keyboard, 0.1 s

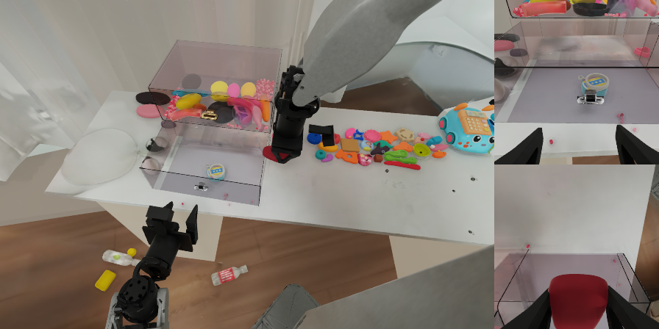R 88 496 376, -5 100 1, -17 0 -99, 44. L -158 548 248, 17 25 95, 99 -1 -17, 61. Base. Head -45 55. Camera 651, 0 82 57, 100 0 0

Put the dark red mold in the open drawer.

R> a15 w2 x7
